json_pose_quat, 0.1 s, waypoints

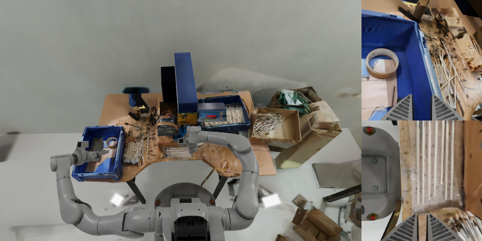R 528 -49 70, 9 -1 -100, 100 0 9, 11. L 488 544 179, 53 -43 -73, -22 -90 38, 25. Camera -131 34 1445, 56 -1 -83, -2 -100 0
{"right": {"position": [0.528, -0.049, 0.070], "rotation": [0.032, 0.708, 0.705, 0.029], "gripper": 0.011}, "left": {"position": [0.488, 0.544, 0.179], "rotation": [0.218, 0.929, -0.048, 0.294], "gripper": 0.025}}

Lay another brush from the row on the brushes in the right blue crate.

{"right": {"position": [0.521, -0.010, 0.057], "rotation": [0.019, 0.707, 0.707, 0.015], "gripper": 0.012}, "left": {"rotation": [0.221, 0.929, -0.042, 0.295], "gripper": 0.026}}
